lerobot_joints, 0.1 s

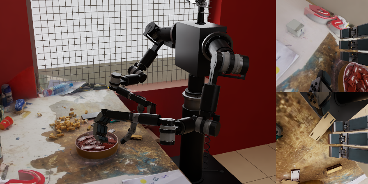R joints 125 -72 -110 -62 -83 -100 65, 275 -71 6, 41 10 -90, 3 -99 -10, 24, tips -112 -66 130, -103 -105 128, -72 -113 125, -49 -131 118. L joints -96 -69 -141 89 -83 -83 -76, 580 375 150, 25 32 -92, 96 -21 18, 58, tips -112 60 135, -120 128 137, -94 145 136, -70 163 128. Camera 938 1678 887, -32 -88 -34, -94 34 0
{"right_j1.pos": 125.3, "right_j2.pos": -71.9, "right_j3.pos": -109.6, "right_j4.pos": -62.4, "right_j5.pos": -82.9, "right_j6.pos": -100.4, "right_j7.pos": 64.9, "right_grip.pos": 21, "right_thumb_x.pos": -112.3, "right_thumb_y.pos": -66.2, "right_thumb_z.pos": 129.9, "right_index_x.pos": -103.5, "right_index_y.pos": -104.7, "right_index_z.pos": 127.6, "right_middle_x.pos": -72.1, "right_middle_y.pos": -113.5, "right_middle_z.pos": 125.2, "right_ring_x.pos": -48.9, "right_ring_y.pos": -131.0, "right_ring_z.pos": 118.4, "left_j1.pos": -96.3, "left_j2.pos": -69.2, "left_j3.pos": -141.5, "left_j4.pos": 89.0, "left_j5.pos": -83.1, "left_j6.pos": -83.0, "left_j7.pos": -75.8, "left_grip.pos": 51, "left_thumb_x.pos": -111.7, "left_thumb_y.pos": 60.3, "left_thumb_z.pos": 134.7, "left_index_x.pos": -120.4, "left_index_y.pos": 127.8, "left_index_z.pos": 136.9, "left_middle_x.pos": -94.0, "left_middle_y.pos": 144.7, "left_middle_z.pos": 135.8, "left_ring_x.pos": -70.3, "left_ring_y.pos": 163.4, "left_ring_z.pos": 127.8}

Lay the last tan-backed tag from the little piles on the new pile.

{"right_j1.pos": 125.3, "right_j2.pos": -71.8, "right_j3.pos": -109.1, "right_j4.pos": -64.3, "right_j5.pos": -82.8, "right_j6.pos": -100.7, "right_j7.pos": 67.3, "right_grip.pos": 20, "right_thumb_x.pos": -112.7, "right_thumb_y.pos": -66.1, "right_thumb_z.pos": 129.9, "right_index_x.pos": -104.0, "right_index_y.pos": -105.3, "right_index_z.pos": 127.8, "right_middle_x.pos": -72.1, "right_middle_y.pos": -113.4, "right_middle_z.pos": 125.2, "right_ring_x.pos": -48.9, "right_ring_y.pos": -131.0, "right_ring_z.pos": 118.4, "left_j1.pos": -96.3, "left_j2.pos": -69.2, "left_j3.pos": -141.5, "left_j4.pos": 89.0, "left_j5.pos": -83.1, "left_j6.pos": -83.0, "left_j7.pos": -75.8, "left_grip.pos": 50, "left_thumb_x.pos": -112.4, "left_thumb_y.pos": 61.1, "left_thumb_z.pos": 134.0, "left_index_x.pos": -120.3, "left_index_y.pos": 127.7, "left_index_z.pos": 136.9, "left_middle_x.pos": -94.1, "left_middle_y.pos": 144.8, "left_middle_z.pos": 135.8, "left_ring_x.pos": -70.3, "left_ring_y.pos": 163.4, "left_ring_z.pos": 127.8}
